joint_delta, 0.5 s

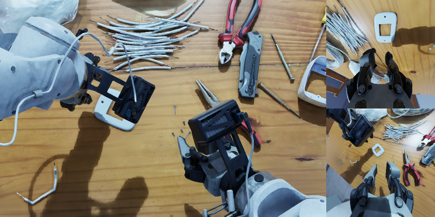R joints -52 -32 11 -137 -19 47 10, 309 -44 139, 63 52 -58, 42 -86 -31, 24. L joints -16 -65 41 -92 44 -34 -25, 418 116 75, 9 -13 -99, -85 50 -15, 25. Camera 216 2 902, 19 -1 -98, -7 -100 0

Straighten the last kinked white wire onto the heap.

R455457538498496547513501 L454544554396731448627499
